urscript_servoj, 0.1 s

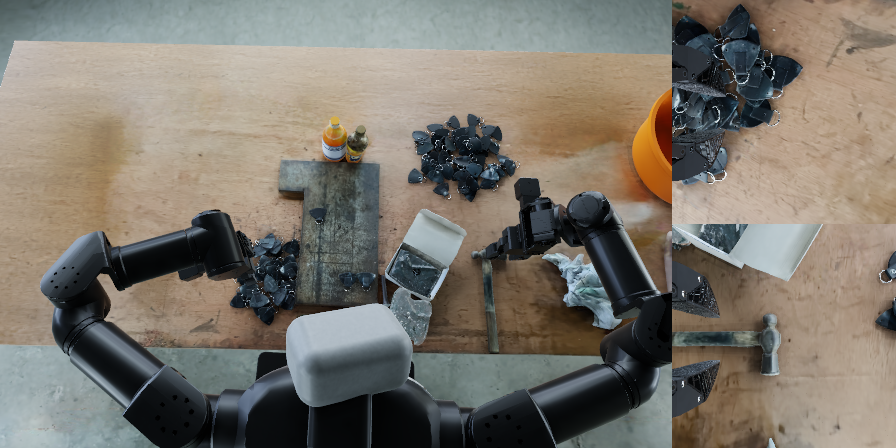R joints -85 -68 89 -80 -139 76 -48, 398 -408 130, -1 0 -100, 2 -100 0, 43. L joints -84 59 -97 -122 -111 -76 5, 346 244 64, 4 -3 -100, 93 37 3, 34. Camera 61 13 1271, 34 1 -94, 5 -100 1
servoj([-1.4902, -1.1911, 1.5578, -1.4019, -2.4199, 1.3199, -0.8418]) # right
rq_move(135) # right
servoj([-1.4602, 1.0303, -1.6927, -2.1323, -1.9406, -1.3338, 0.0921]) # left
rq_move(162) # left

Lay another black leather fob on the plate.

rq_move(134) # right
servoj([-1.6169, 1.1592, -2.0311, -2.2245, -2.5401, -1.0930, 0.5855]) # left
rq_move(160) # left
